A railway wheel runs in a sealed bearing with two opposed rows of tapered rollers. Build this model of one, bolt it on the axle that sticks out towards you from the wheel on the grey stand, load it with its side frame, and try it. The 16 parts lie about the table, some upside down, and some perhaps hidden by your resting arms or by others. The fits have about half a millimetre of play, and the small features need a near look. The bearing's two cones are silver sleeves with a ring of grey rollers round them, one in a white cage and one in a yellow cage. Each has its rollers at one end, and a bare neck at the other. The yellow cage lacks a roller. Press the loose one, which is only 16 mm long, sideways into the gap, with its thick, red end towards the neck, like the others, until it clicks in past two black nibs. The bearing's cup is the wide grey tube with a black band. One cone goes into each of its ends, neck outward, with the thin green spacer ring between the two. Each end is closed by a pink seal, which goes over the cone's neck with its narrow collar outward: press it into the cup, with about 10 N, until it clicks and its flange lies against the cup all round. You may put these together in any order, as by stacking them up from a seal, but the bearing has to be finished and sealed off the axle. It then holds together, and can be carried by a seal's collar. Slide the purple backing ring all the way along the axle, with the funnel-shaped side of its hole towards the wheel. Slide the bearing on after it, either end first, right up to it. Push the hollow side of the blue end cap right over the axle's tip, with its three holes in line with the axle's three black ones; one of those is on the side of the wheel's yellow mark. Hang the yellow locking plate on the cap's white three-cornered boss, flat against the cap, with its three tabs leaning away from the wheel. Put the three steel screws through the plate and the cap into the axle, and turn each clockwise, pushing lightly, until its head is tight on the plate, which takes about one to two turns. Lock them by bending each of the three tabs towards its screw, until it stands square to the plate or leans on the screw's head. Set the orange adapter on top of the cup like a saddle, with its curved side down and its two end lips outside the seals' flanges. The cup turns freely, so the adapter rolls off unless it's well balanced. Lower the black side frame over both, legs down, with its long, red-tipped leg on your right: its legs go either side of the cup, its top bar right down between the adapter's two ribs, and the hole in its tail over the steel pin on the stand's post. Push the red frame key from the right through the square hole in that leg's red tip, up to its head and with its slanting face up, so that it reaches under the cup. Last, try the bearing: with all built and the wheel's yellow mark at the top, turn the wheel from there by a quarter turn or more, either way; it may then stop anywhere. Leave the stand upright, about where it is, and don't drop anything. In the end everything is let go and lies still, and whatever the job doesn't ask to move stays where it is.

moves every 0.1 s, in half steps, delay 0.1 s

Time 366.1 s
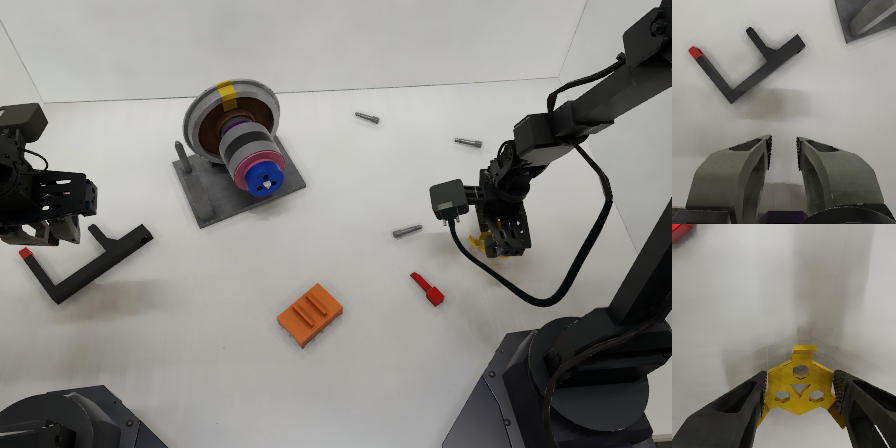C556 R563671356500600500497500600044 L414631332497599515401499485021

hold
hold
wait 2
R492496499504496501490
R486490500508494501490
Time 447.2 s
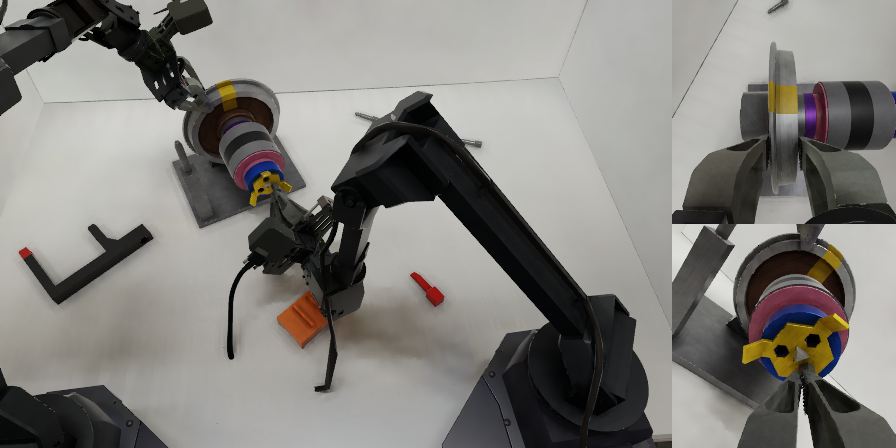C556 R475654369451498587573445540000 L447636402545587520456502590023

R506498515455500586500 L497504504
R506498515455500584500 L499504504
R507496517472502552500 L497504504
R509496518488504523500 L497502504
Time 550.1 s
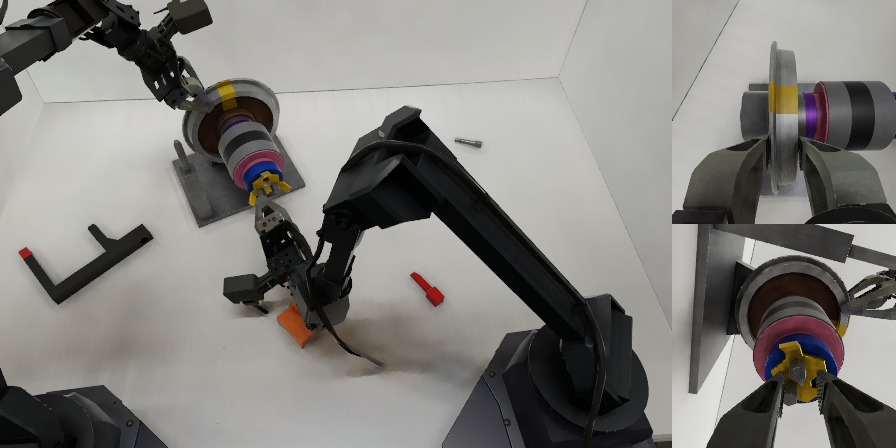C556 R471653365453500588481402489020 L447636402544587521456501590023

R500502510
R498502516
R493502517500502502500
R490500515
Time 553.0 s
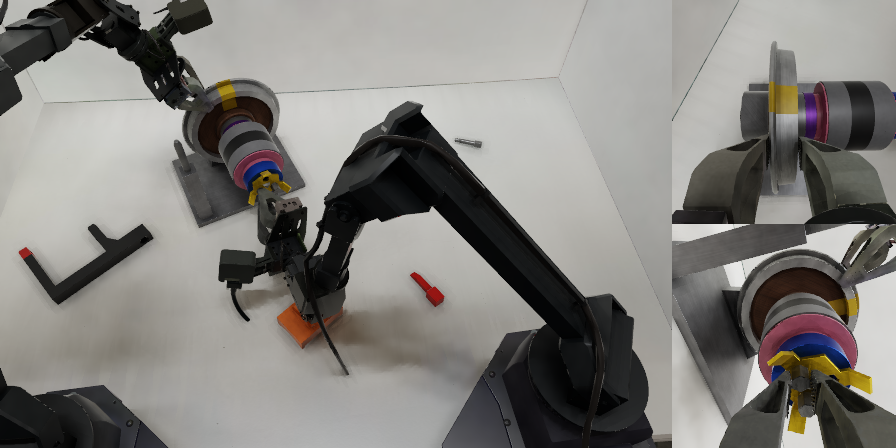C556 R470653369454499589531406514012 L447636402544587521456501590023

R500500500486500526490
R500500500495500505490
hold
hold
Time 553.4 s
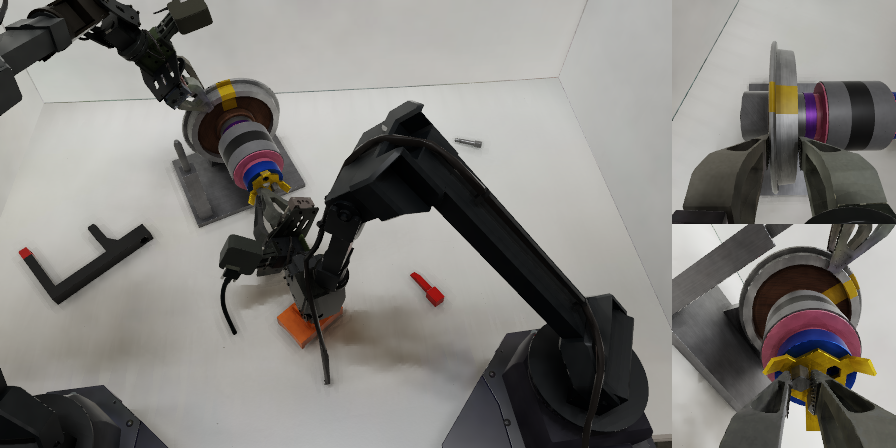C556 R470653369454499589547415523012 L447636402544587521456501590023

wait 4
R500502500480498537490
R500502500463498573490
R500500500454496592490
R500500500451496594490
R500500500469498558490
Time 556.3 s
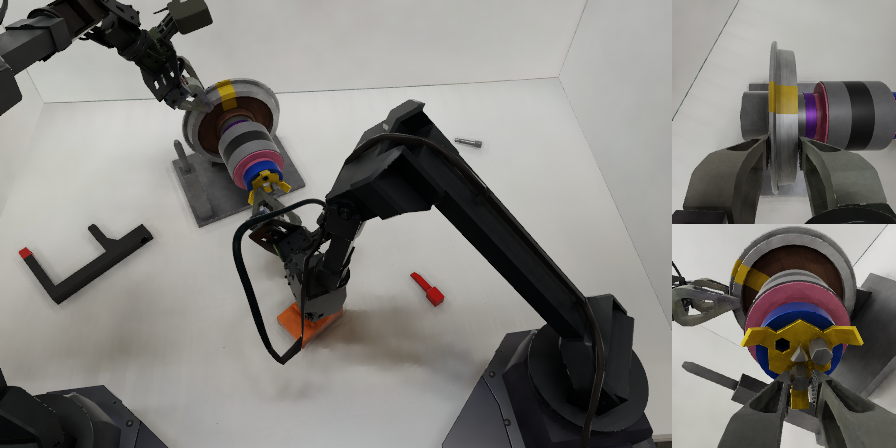C556 R469654369455499589541589522013 L447636402544587521456501590023

hold
hold
R500502498
R502502500500502500514
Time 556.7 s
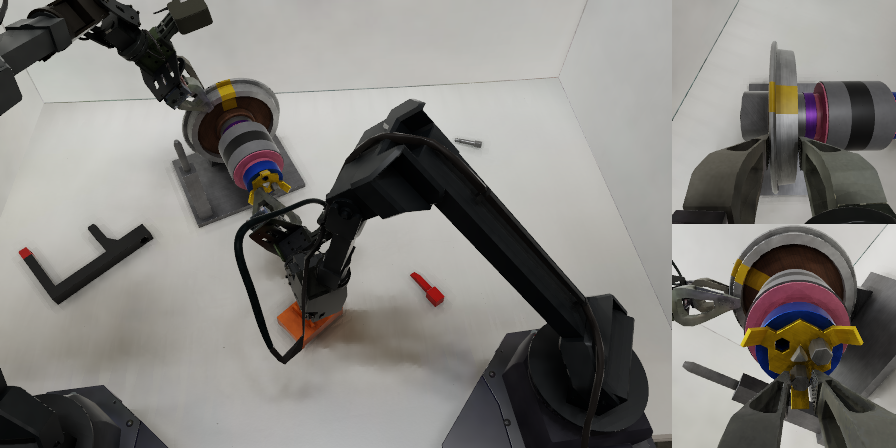C556 R469654369454499589540589522013 L447636402544587521456501590023

R500500500500502500508
hold
hold
hold
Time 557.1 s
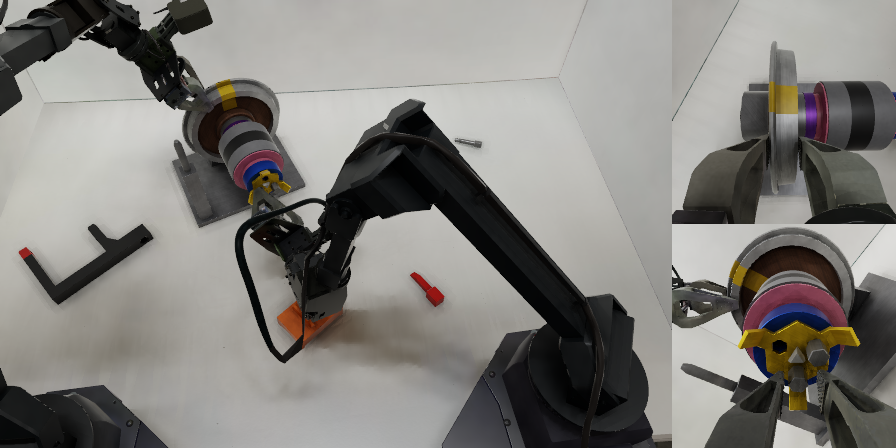C556 R470654369455499589540589521020 L447636402544587521456501590023

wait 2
R499498494
R502498488
R505500483
R505502481
R507502479
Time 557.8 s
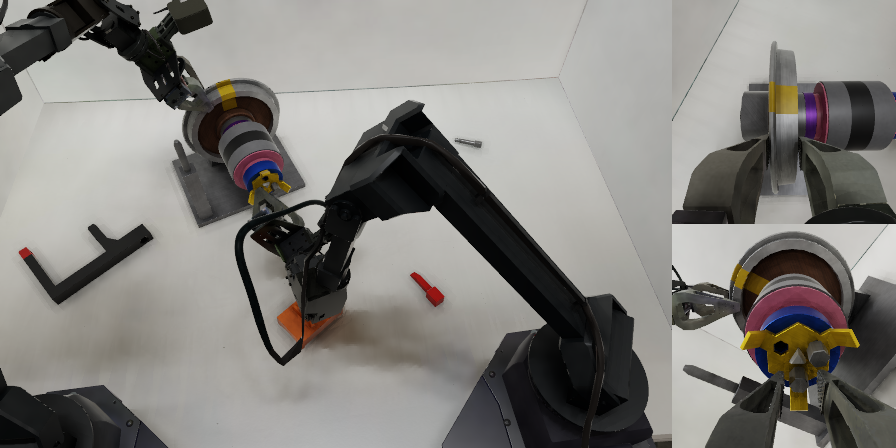C556 R470653368456498590540589521020 L447636402544587521456501590023

R507502481
R504502486
R502500490
R501502492
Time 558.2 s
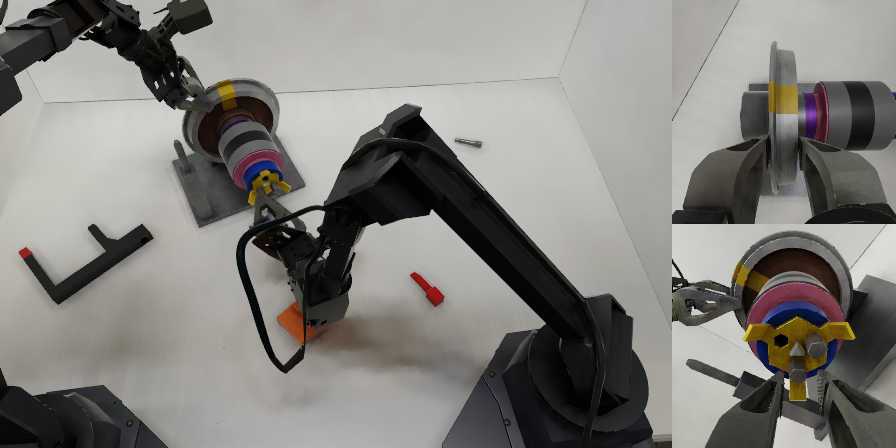C556 R471654367456499590540589522020 L447636402544587521456501590023

R501500494
R501500494
R501502494
R501500494
R499498496
hold
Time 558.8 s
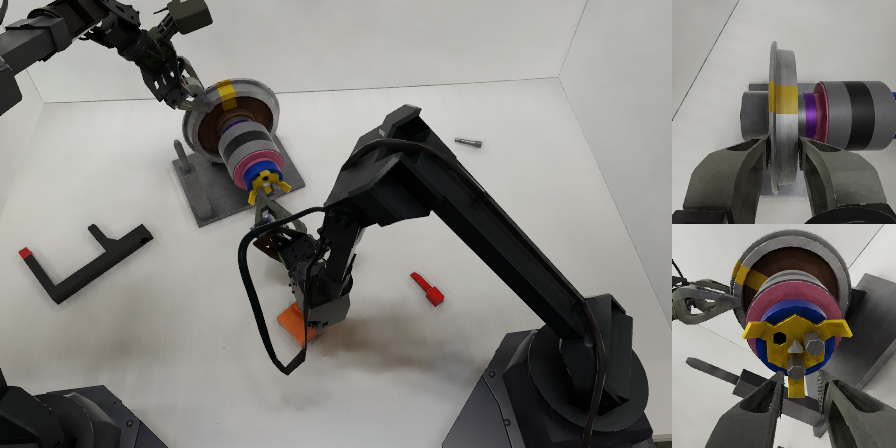C556 R471654366455499589540589521020 L447636402544587521456501590023

hold
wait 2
R508498503500498500506
R513498508500500500506
R520496513
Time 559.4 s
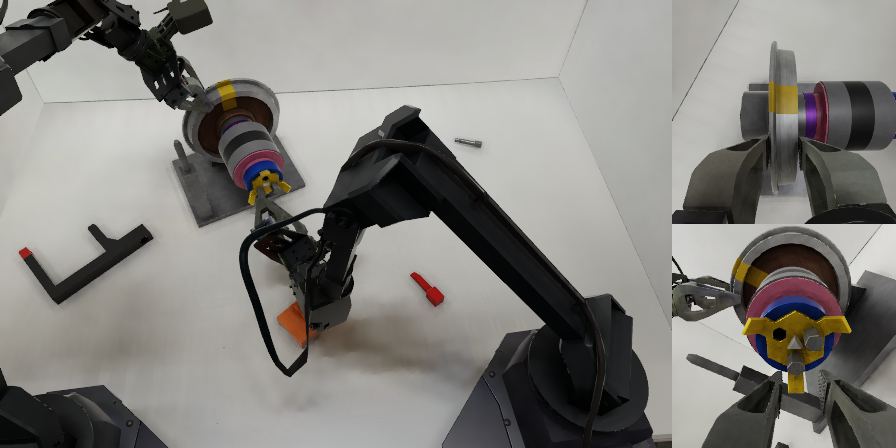C556 R472654365454500589540589522025 L447636402544587521456501590023

R522494515
R522492515
R520490515
R514490512
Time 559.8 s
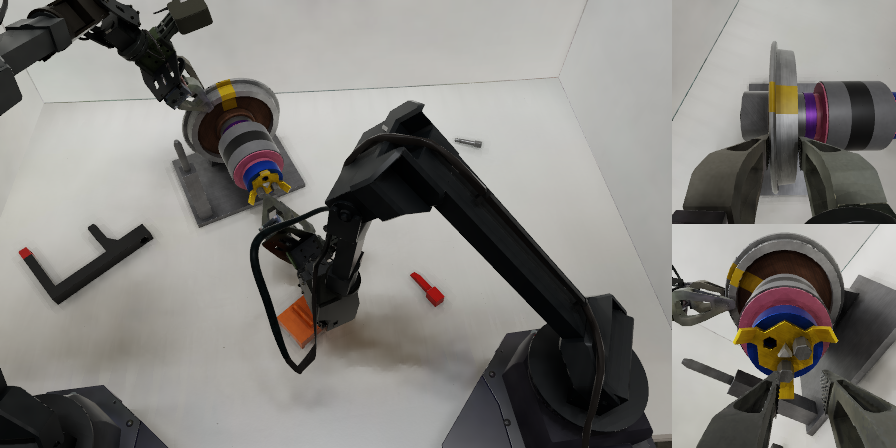C556 R474655366454500589541589521026 L447636402544587521456501590023

R513490510502500502500
R513490510
R512490512
R508490511522502461500
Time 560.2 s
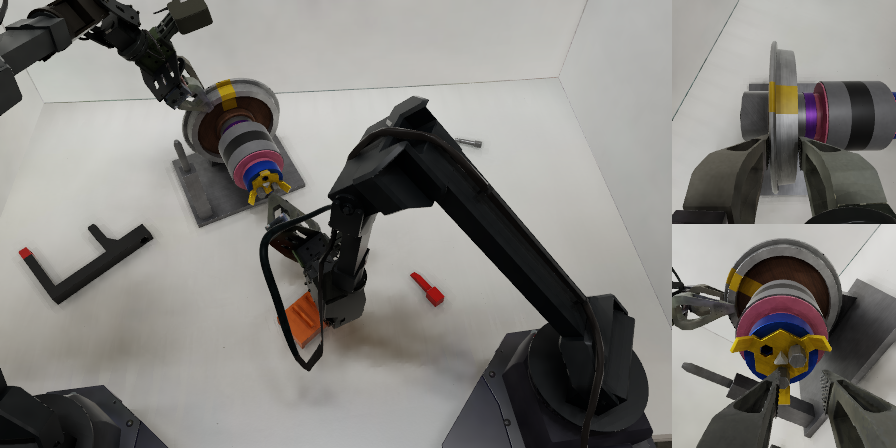C556 R476655367454500589541589521026 L447636402544587521456501590023

R505492509543504419500
R503492507554504397500
R503492507557504393500
R503494507557504393500
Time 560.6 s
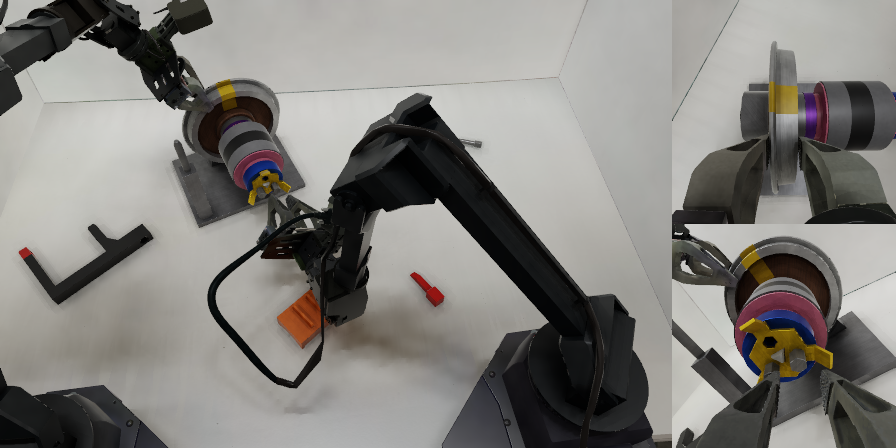C556 R477654367453500588577549541026 L447636402544587521456501590023

R501492506556504395500
R501492506556504395500
R501492506556504395500
R503494507556504395500
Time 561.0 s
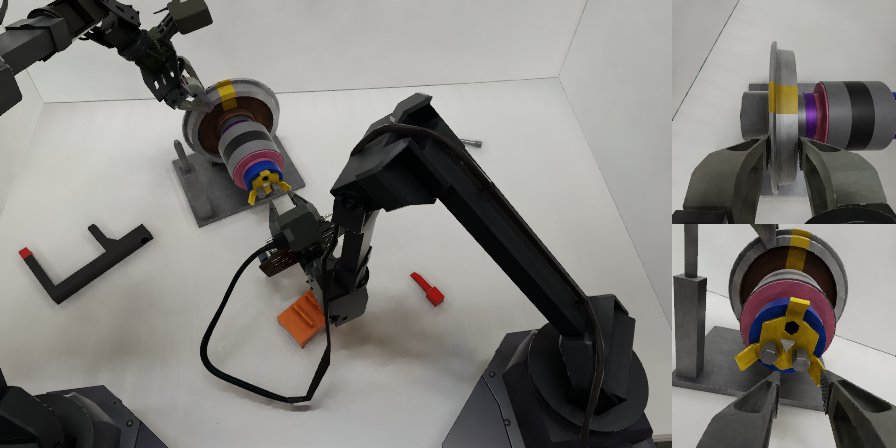C556 R477654368453500588581462544026 L447636402544587521456501590023

R503494507554504395500
R501492506554506395500
R501494506554506397500
R499492504556504397500
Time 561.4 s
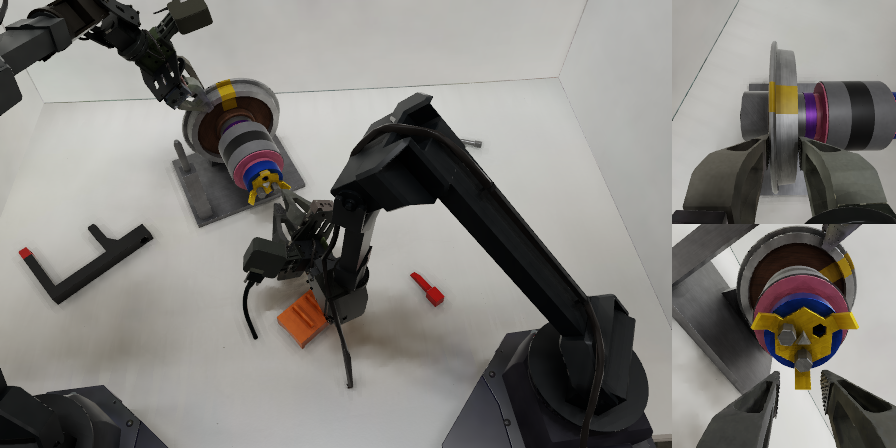C556 R478654368453501588531407517026 L447636402544587521456501590023

R498492502556502397500
R497492504534502438500
R498494502513500480500
R498494502
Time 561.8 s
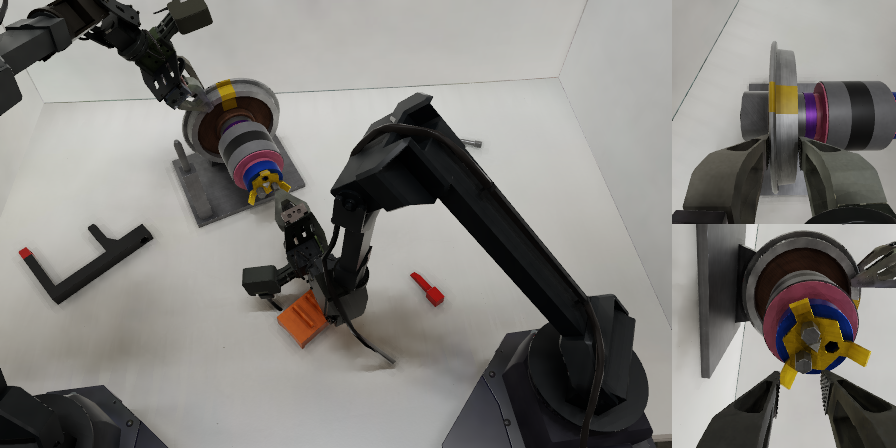C556 R478654368453501588487401494026 L447636402544587521456501590023

R498496502
R499496504
R499496504
R499496504
R499496504
R499496504
R499498504
hold
R497498504500502502500
R495498505499502506500
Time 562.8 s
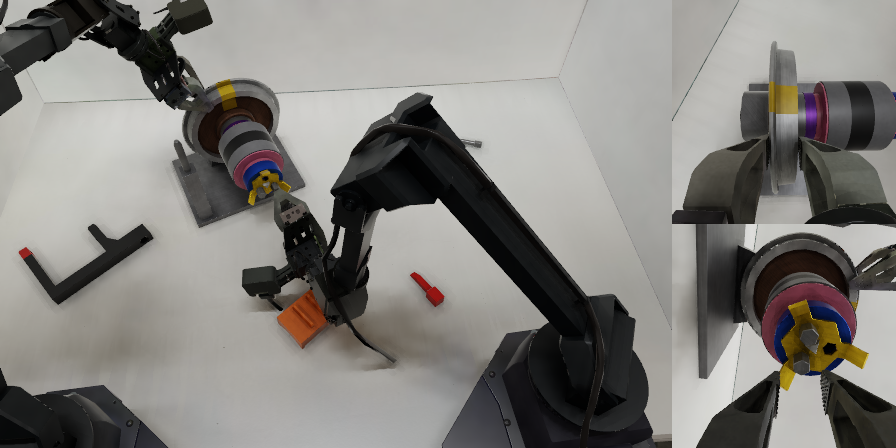C556 R478653368453500588487401493026 L447636402544587521456501590023

R493498507497502508500
R492500511497502508500
R495502509
R495502509
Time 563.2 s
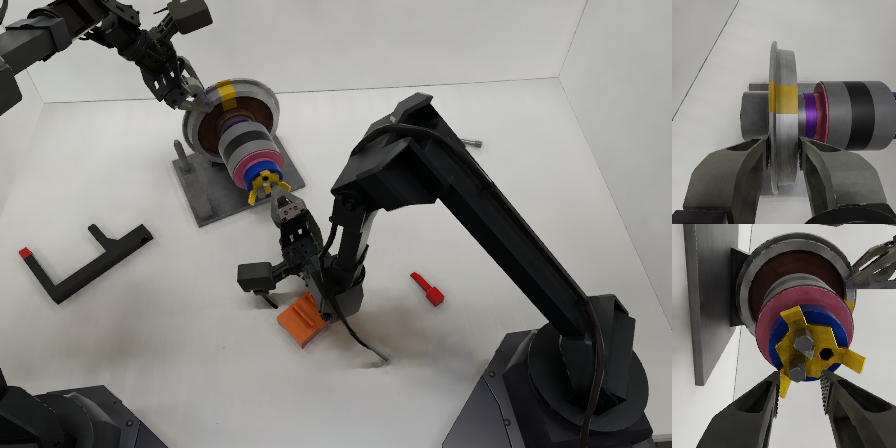C556 R476653369454499589491401494026 L447636402544587521456501590023

R494504511
R494506511
R496504512
R497506508
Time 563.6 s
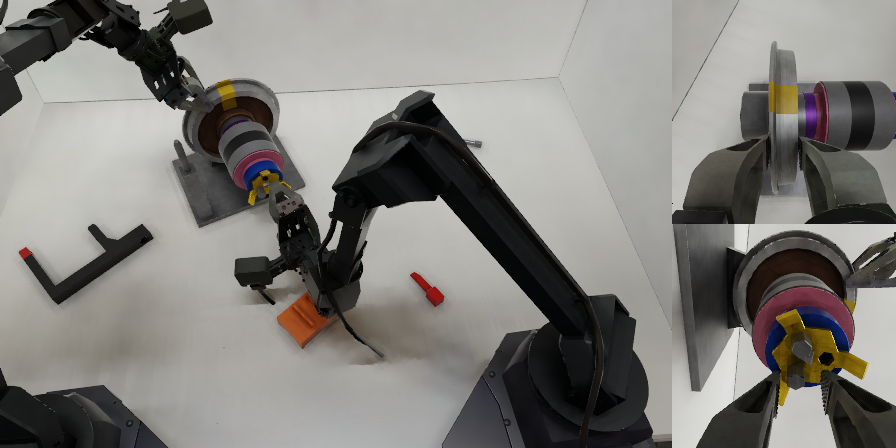C556 R475652371454499589492400494026 L447636402544587521456501590023

R497506504
R498506502
R500508500
R500506500
R500506500
R498506500
R502506500
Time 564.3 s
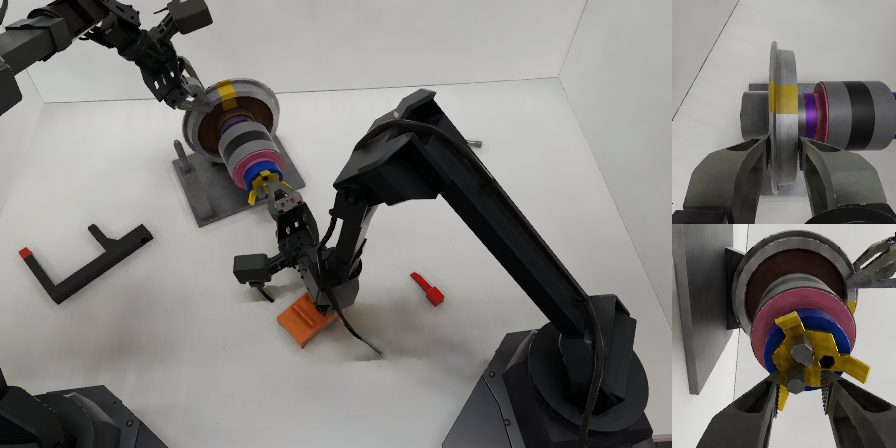C556 R475652372454499589492400494026 L447636402544587521456501590023

R502506500
hold
hold
hold
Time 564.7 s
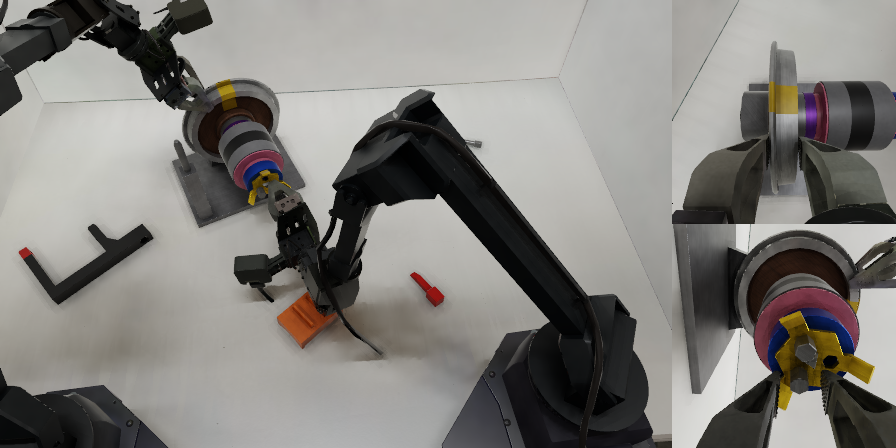C556 R475653372454499589492400495026 L447636402544587521456501590023

hold
R500500500500500500474
R498500500500500500474
R500500500500500500488
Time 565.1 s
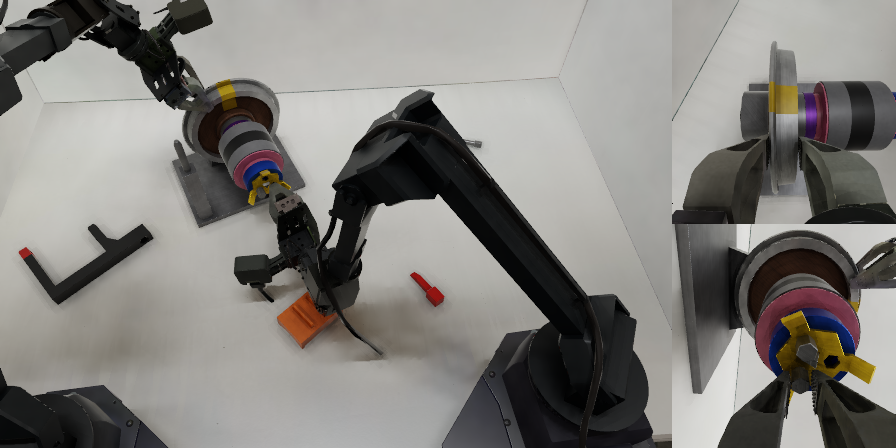C556 R475653372454499589492400495012 L447636402544587521456501590023

R500500500500500500490
R500500500500500500490
R500500500500500500490
hold
R500500502
R500500502480500539490
R498500500460498579490
R498500502448496601490
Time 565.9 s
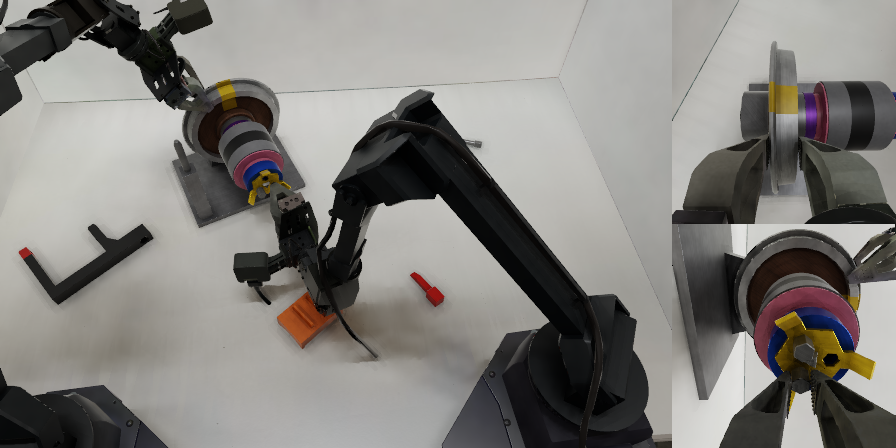C556 R475653372454499589507400502012 L447636402544587521456501590023

R500500500448496603490
R498498500468498564490
R498498500486498526490
R498500500495500507490
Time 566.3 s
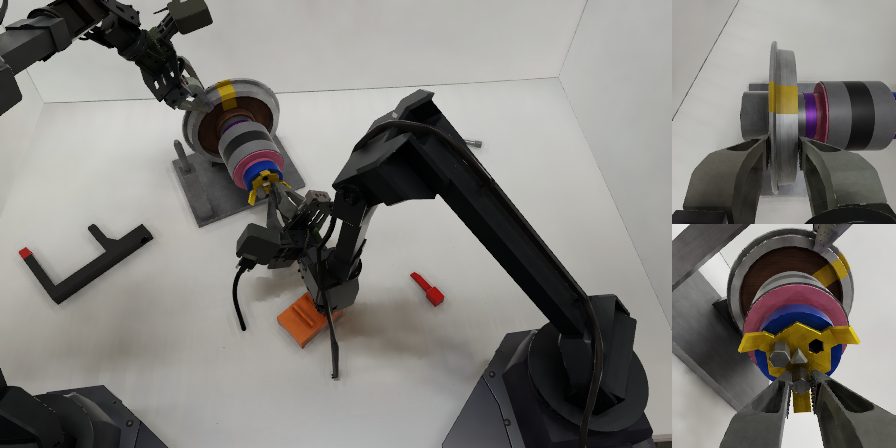C556 R475653372454498589554420526011 L447636402544587521456501590023

hold
R498500500480498539490
R500498500462496575490
R500498500454496592490
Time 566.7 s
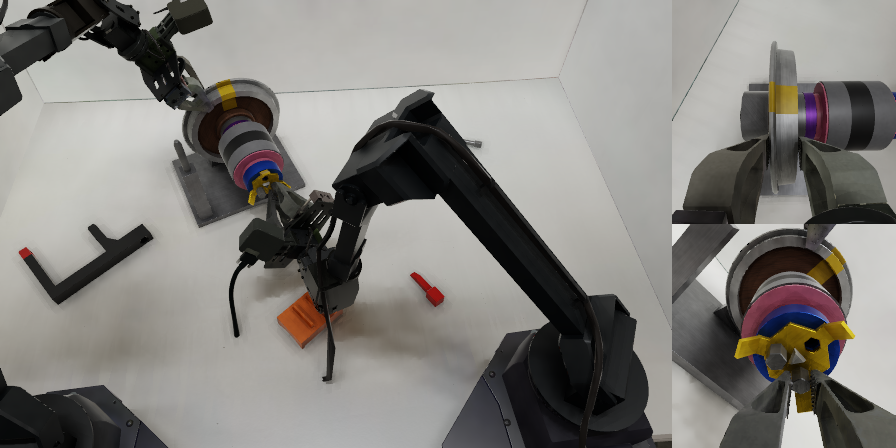C556 R475653372455498589566432532011 L447636402544587521456501590023

R500498500453496594490
R500498500471496558490
R500498500488498523490
hold
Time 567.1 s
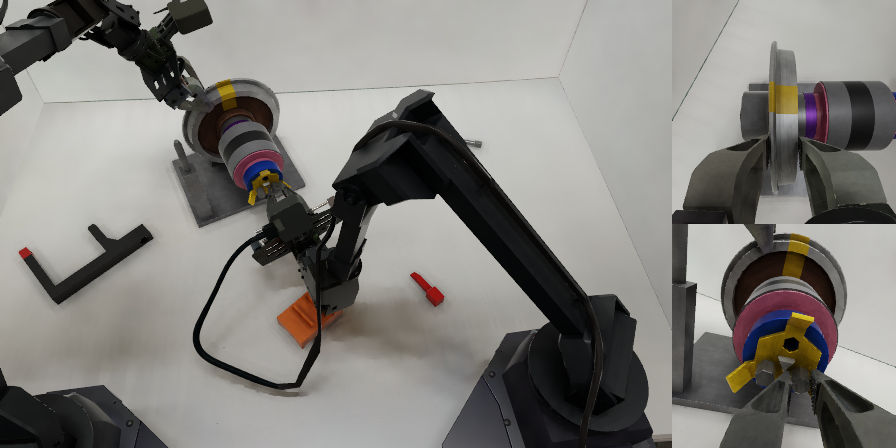C556 R475653372455498589587479544011 L447636402544587521456501590023

hold
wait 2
R500498500480498535490
R498500500463496571490
R498500498454494590490
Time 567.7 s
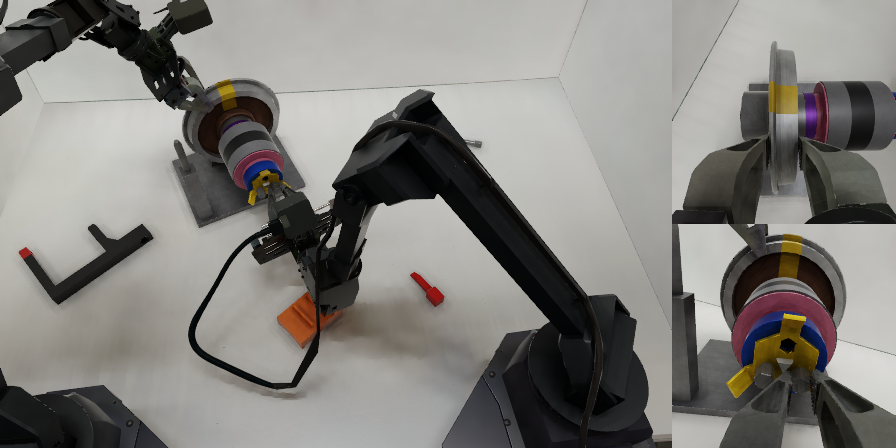C556 R475653372455498589589495545011 L447636402544587521456501590023

R500500500451494594490
R500500500469496558490
R498498500489498521490
hold
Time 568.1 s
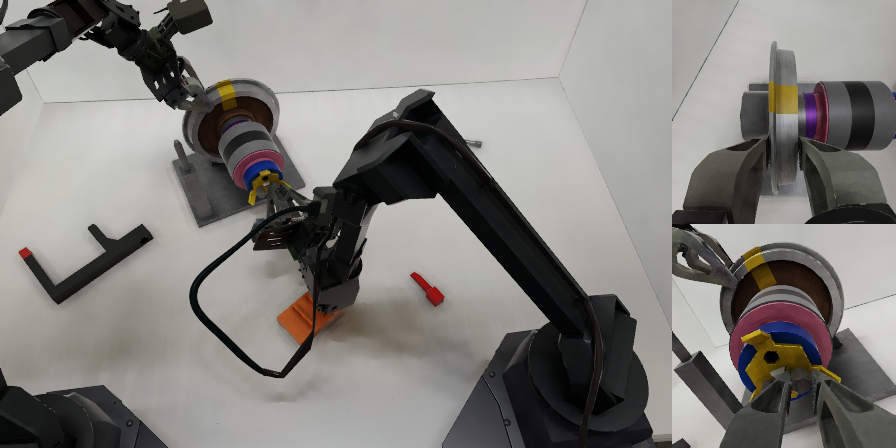C556 R475653372456498590579547540011 L447636402544587521456501590023

hold
R500500498480496535490
R498500498463494571490
R500500500454494590490
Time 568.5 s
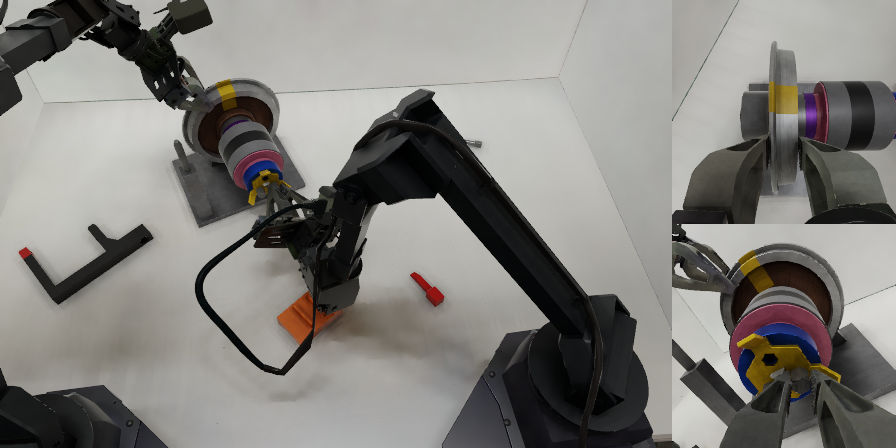C556 R475653372456498590566567534012 L447636402544587521456501590023

R498500498453494594490
R500500498471496558490
R500500498488498523490
hold
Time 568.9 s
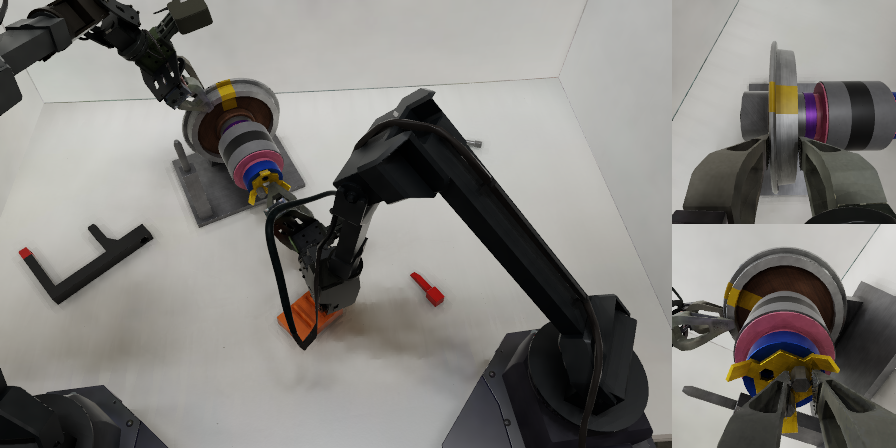C556 R474654372455499589533593518013 L447636402544587521456501590023

hold
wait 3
R500498500
R500500500500500498514
R500498500500500500508
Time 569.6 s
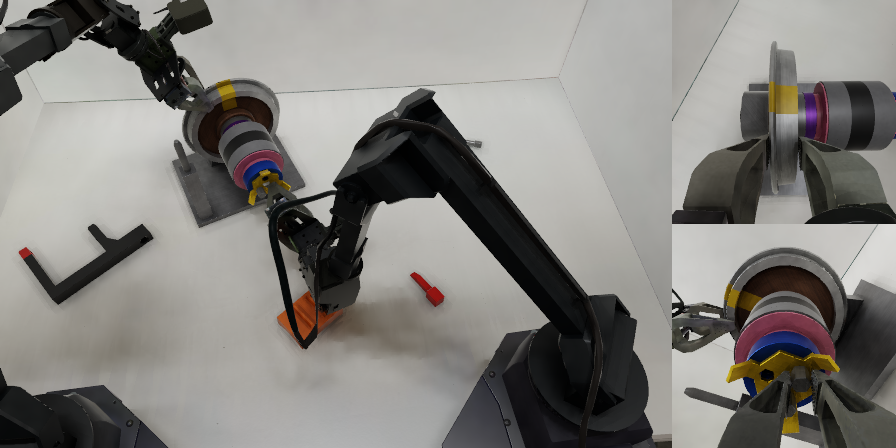C556 R474654372455499589532593517014 L447636402544587521456501590023

R500500500500500500505
hold
hold
hold
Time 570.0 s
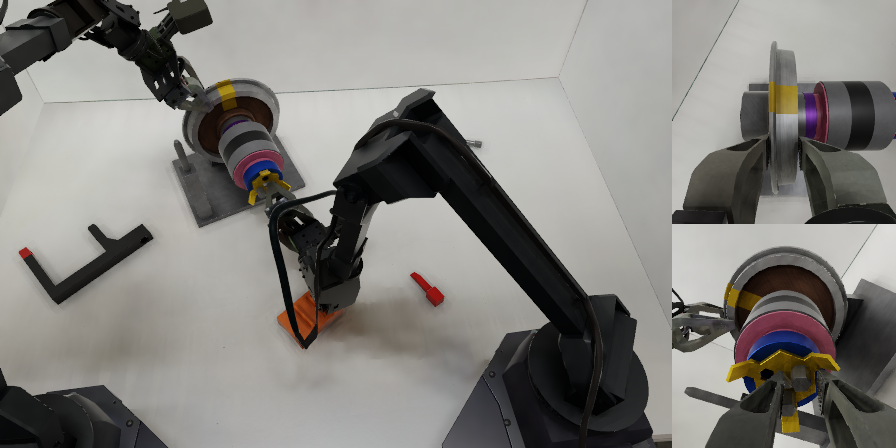C556 R474654372455499589532593517020 L447636402544587521456501590023

hold
R503498494
R505498491
R506500487
R505500483
R503498478
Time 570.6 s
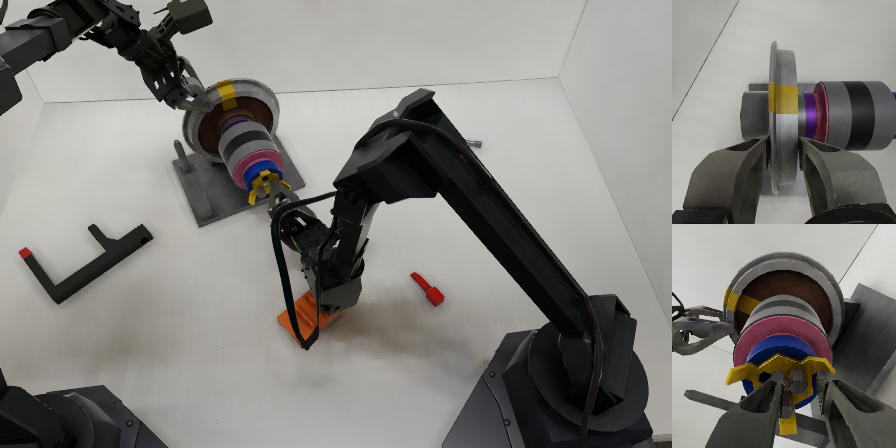C556 R476654372456499590532593517020 L447636402544587521456501590023

R501498480
R498498486
R495496491
R495496493
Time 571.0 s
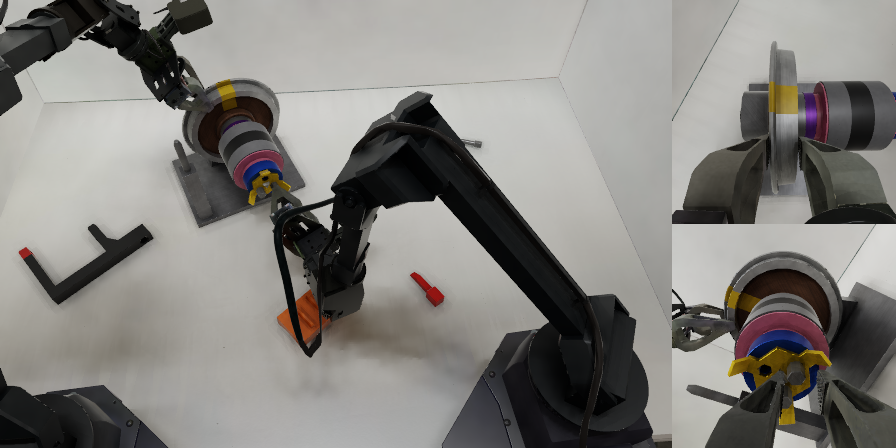C556 R477654370456499590532593517020 L447636402544587521456501590023

R497496493
R495498493
R497496495
R497496495
R498496500
hold
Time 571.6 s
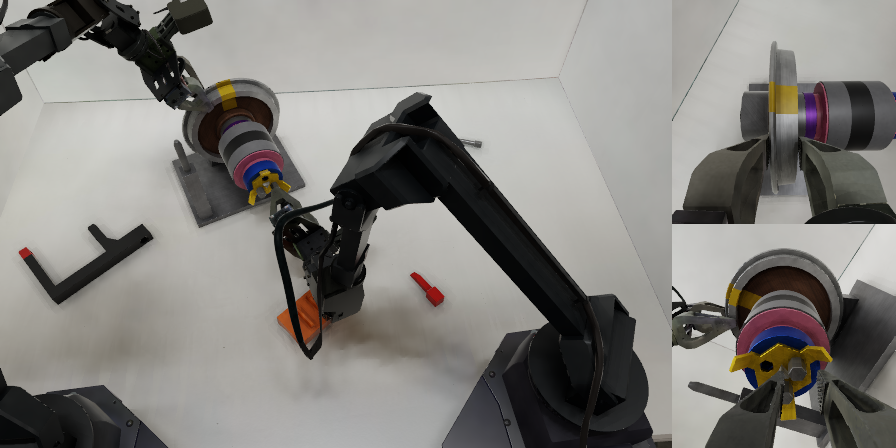C556 R476654369455499589532593517020 L447636402544587521456501590023

hold
hold
hold
R511492496499502496510
R521486493499502494510
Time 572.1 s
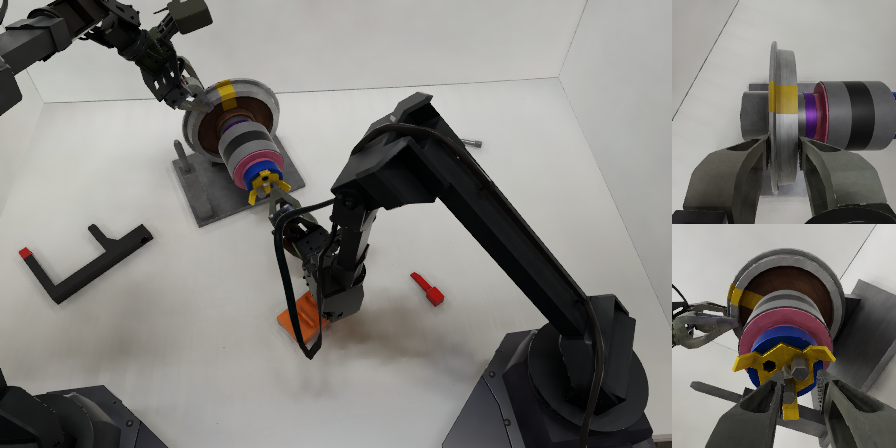C556 R476653369455499589532593517022 L447636402544587521456501590023

R543476486498506486506
R560470481497508481500
R555474482496506483500
R560482493495508477500
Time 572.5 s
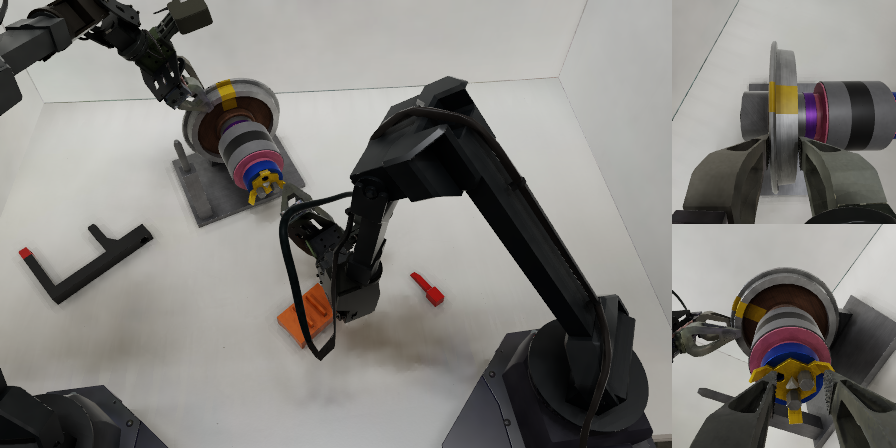C556 R484648366458503591538591515030 L447636402544587521456501590023

R569490500493512469500
R561510525490514462500
R549528550486516459500
R542544569484516459500
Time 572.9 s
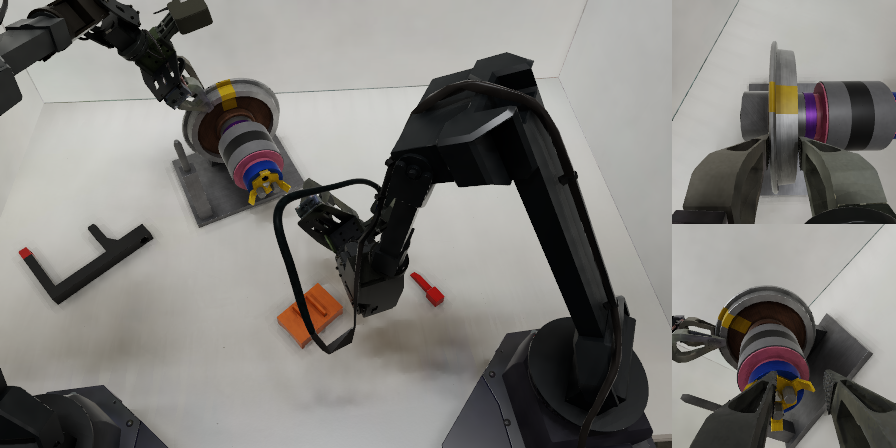C556 R493646367464514592556583509030 L447636402544587521456501590023

R533546576484514461500
R518532555490508474500
R518528557489506476500
R516532565486504470500
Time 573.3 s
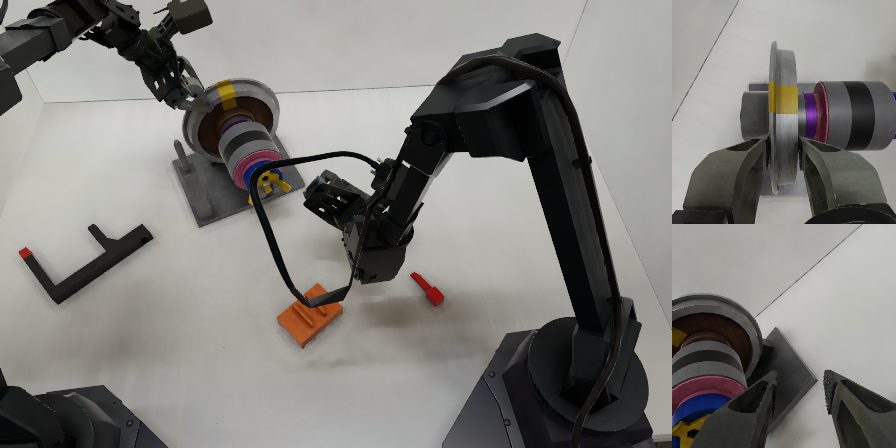C556 R498653377475528593573569499030 L447636402544587521456501590023

R516524557489504476500
R521524562487502478500
R520526566484500471500
R518518555487500478500
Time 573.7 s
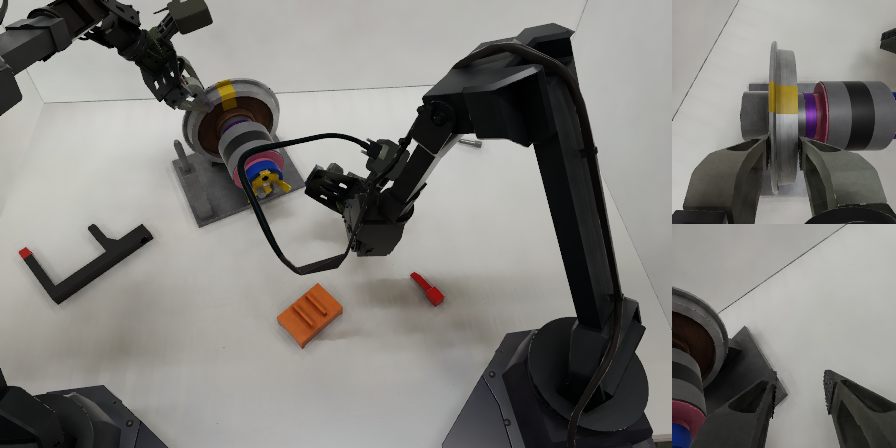C556 R501658385481540590584554494030 L447636402544587521456501590023

R523516560487498480500
R524516568484494473500
R524510558489496480500
R529506563487494482500
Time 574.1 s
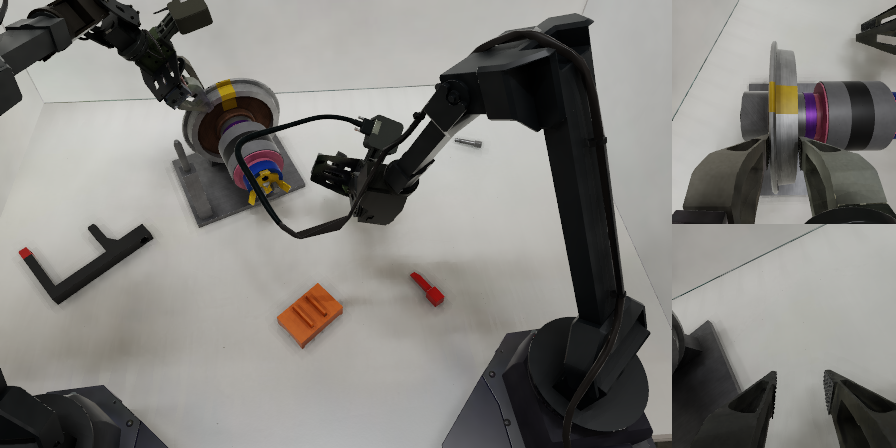C556 R506663394486551585592539492030 L447636402544587521456501590023

R530506569485488478500
R525502560489490482500
R535496564490488484500
R536496568487482480500
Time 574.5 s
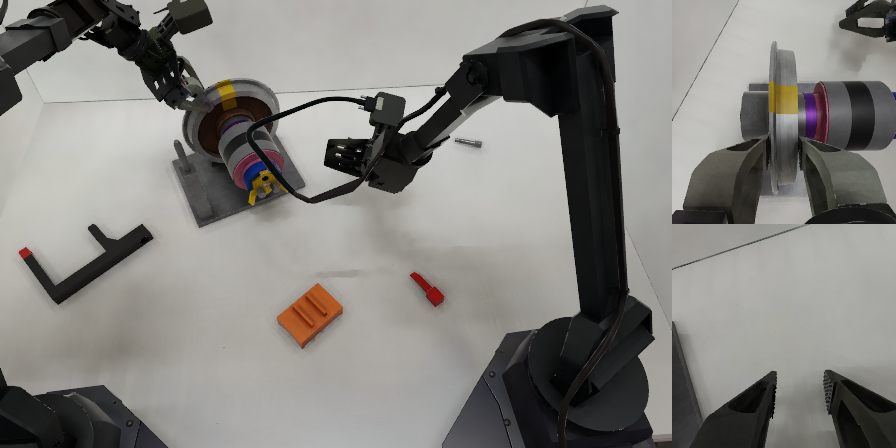C556 R511665402487561578597525496030 L447636402544587521456501590023

R529492559490486484500
R541486563492486487500
R545482565490480484500
R538480558494482487500
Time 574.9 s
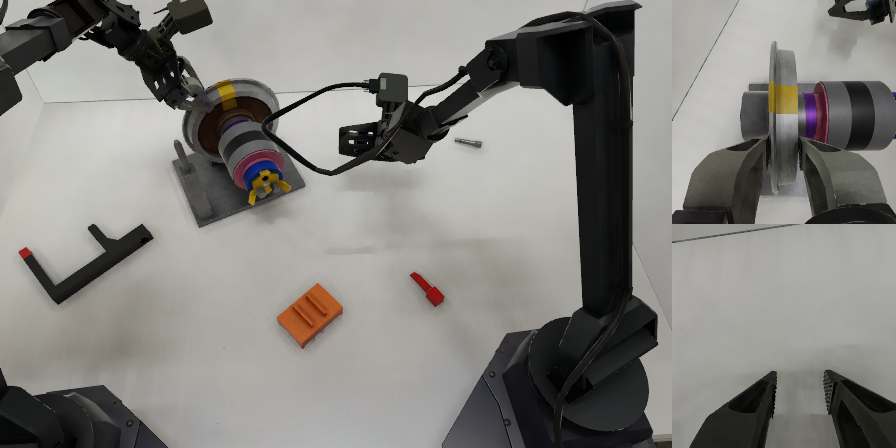C556 R517666411485570570599512509030 L447636402544587521456501590023

R550478560494482489500
R553472563494476487500
R544472555497480491500
R557476551495478491500
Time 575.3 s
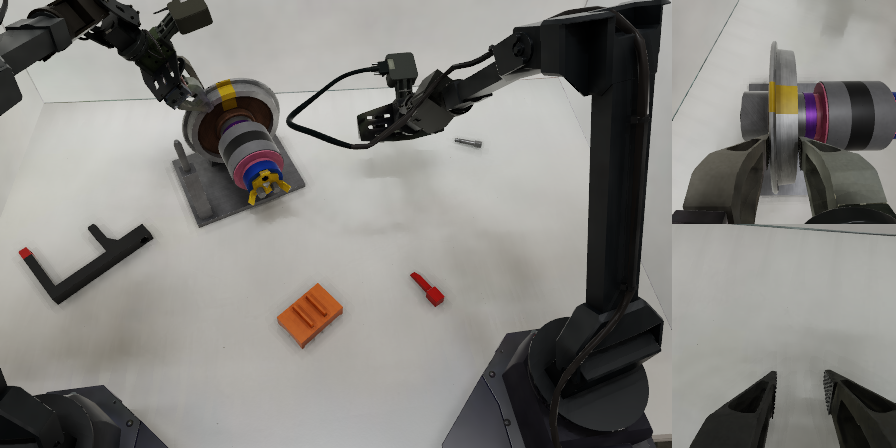C556 R526665419482575563597504522030 L447636402544587521456501590023

R565480550494472489500
R572492543490464486500
R582508535488464486500
R578520522487462490500
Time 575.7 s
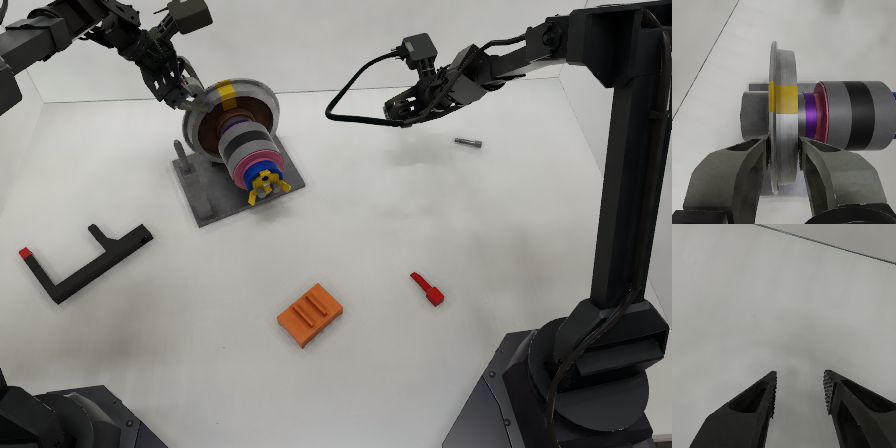C556 R537663424475581554590499543030 L447636402544587521456501590023

R575528513487462494500
R574526507488460498500
R576520506490460500500
R579516500493460503500
